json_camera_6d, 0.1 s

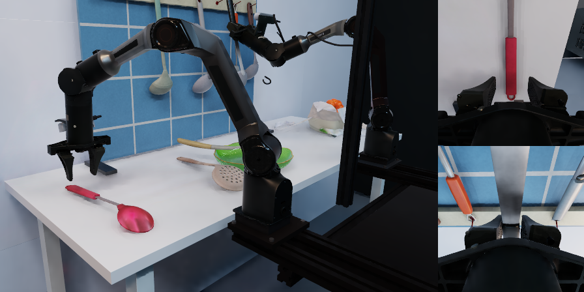R 52 -426 1269, -61 -61 50, -71 16 -68, 23. L -328 62 854, -8 94 32, -69 18 -70, 52. Camera 358, 1 -96 -27
{"right": {"position": [0.052, -0.426, 1.269], "rotation": [-0.335, 0.775, 0.535, -0.715, 0.161, -0.681], "gripper": 0.023}, "left": {"position": [-0.328, 0.062, 0.854], "rotation": [0.714, 0.278, -0.642, -0.695, 0.177, -0.697], "gripper": 0.052}}

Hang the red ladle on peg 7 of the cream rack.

{"right": {"position": [0.048, -0.428, 1.264], "rotation": [-0.344, 0.755, 0.558, -0.709, 0.180, -0.682], "gripper": 0.000}, "left": {"position": [-0.327, 0.062, 0.854], "rotation": [0.714, 0.278, -0.643, -0.696, 0.177, -0.696], "gripper": 0.052}}
